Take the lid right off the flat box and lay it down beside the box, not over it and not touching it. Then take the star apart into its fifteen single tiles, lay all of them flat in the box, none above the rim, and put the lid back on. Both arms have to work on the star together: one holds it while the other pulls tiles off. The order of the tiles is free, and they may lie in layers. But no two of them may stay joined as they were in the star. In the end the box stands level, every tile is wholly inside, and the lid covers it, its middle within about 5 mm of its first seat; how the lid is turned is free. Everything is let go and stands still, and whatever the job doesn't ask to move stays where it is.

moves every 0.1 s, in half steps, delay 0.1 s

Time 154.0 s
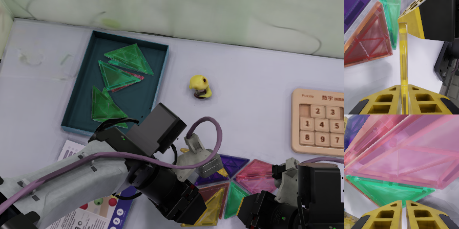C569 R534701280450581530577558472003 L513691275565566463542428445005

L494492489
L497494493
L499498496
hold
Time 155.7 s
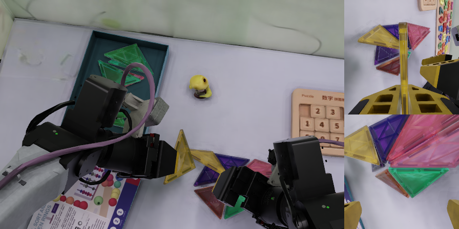C569 R531688283467592520581538456091 L501677298578563504563423491005

R505478548473538465500 L461472626494418503496
R505482546473538465500 L461472632496416503496
R506486544473538465500 L460470638498416500496
R508500533473536467500 L458476641500414500496
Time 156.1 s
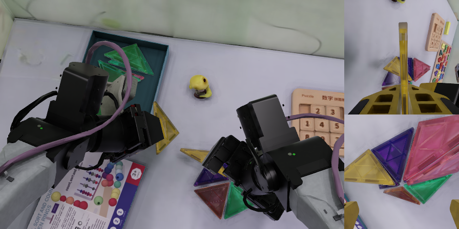C569 R530686291483598512579521442092 L495676310572565524564425516005

R512514520473532467500 L455488643498414500496
R513512506481524475500 L452500640496412503496
R512504500489516484500 L448504641496412503496
R512496498494510491500 L448508639500412502496
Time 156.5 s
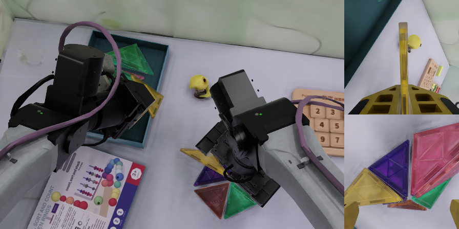C569 R530688294498600501571502430092 L489677327555570546553428545005

R507492503497506494500 L445514637502410500496
R505492505 L447522626502414500496
R503494507 L450526618502418502496
R503496506 L458520596506428501496
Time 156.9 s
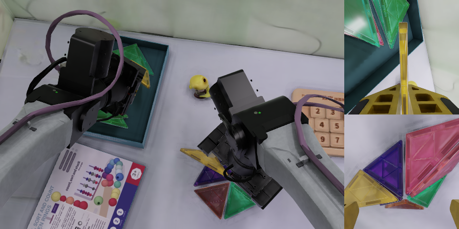C569 R530687294499600500570501429092 L483684342535574557534433566005

R504500501 L464516576508438500496
L477514558510456500496
L485514548513470502496
L495514548513480502496
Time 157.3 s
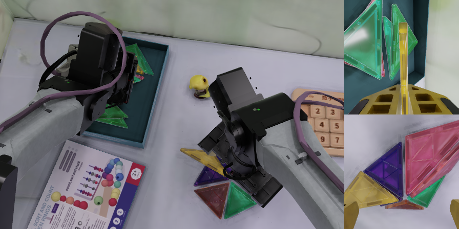C569 R531687294500600499570499428092 L479689347523575562522434572005

L501514549513486502496
L503512544511488502496
L504504542513488502496
L501494538513488502496
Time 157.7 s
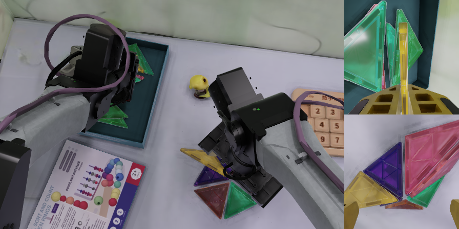C569 R531687294500600499570499428092 L480693350521575563519434572005

L500494531511488502496
L499494529511490502496
L499494527509490502496
L499494527509490502496
L499494527509490502496
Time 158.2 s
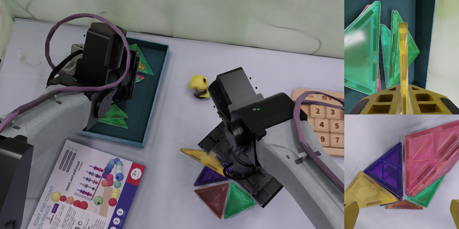C569 R531687294500600499570499428092 L480693351521574564519433572005

L500494522509492502496
L499494515506494501496
L500494508
L499496504
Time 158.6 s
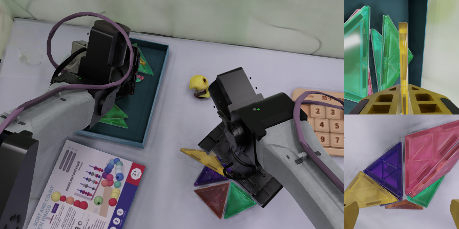C569 R531687294500600499570499428092 L480692354518572567517431570005

hold
hold
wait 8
R500512500502502502500
R500524500
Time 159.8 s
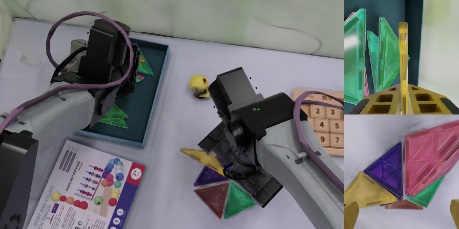C569 R531687294500600500570500428092 L480692354517572568516430570005

R502534498
R504540491
R504536491
R504532491
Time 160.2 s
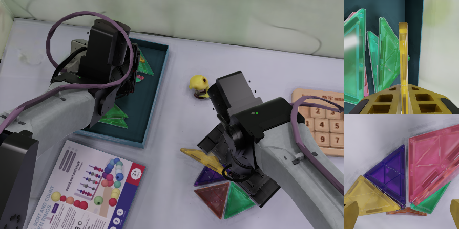C569 R530690294500600501570501428092 L480692354517572568516430570005

R505522493498486500500
R506516491498470498500
R506512491496458499500
R508512488496450499500
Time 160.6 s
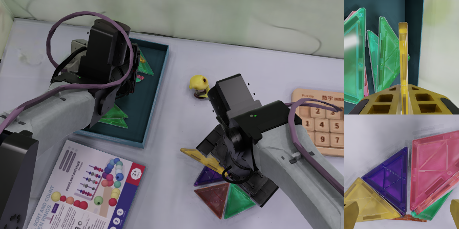C569 R530692295499600502576502435092 L480692354518572567516430570005

R509512486495446497500
R509510486496442499500
R509510484496442499500
R509510484496442499500
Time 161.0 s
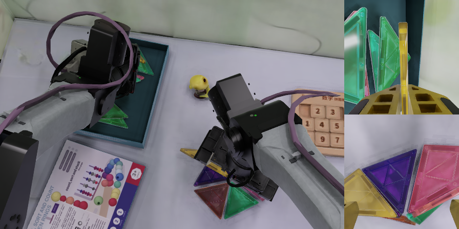C569 R531692295499600502590501457092 L480692354518572567516430570005

R509510482496442499500
R509510482496440499500
R508510480496440499500
R508508480498440498500
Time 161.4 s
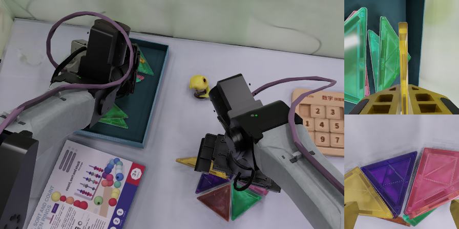C569 R531693296499600501598501482092 L480692354518572567516431570005

R508508478498440498500
R508506478498440498500
R508504478498440498500
R506502478498440500500
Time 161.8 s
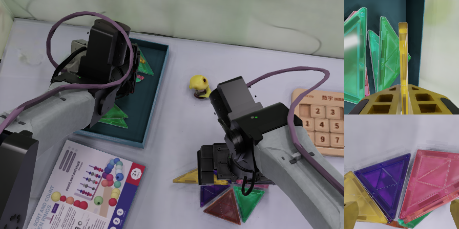C569 R531693295500600501600500505092 L480692354518572567516431570005

R508502478498438500500
R508502478498438500500
R506502476498438500500
R505502475498440500500
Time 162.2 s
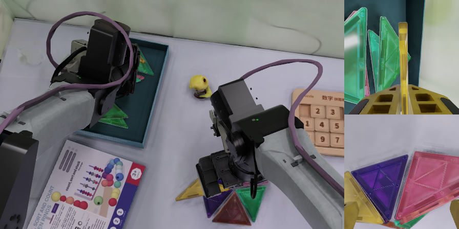C569 R531693294500600501595500532092 L480692354518572567516431570005

R506502476498456500500
R506500480498472500500
R505502483498484500500
R505502483498490500500
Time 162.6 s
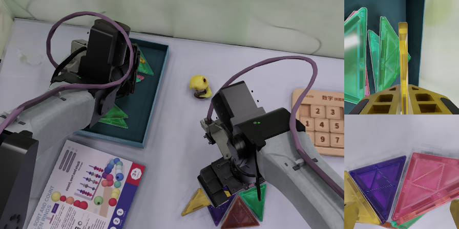C569 R531693294500600501587500550092 L480692354518572567516431570005

R503502483498492500500
R503502485
R504500487
R502500491
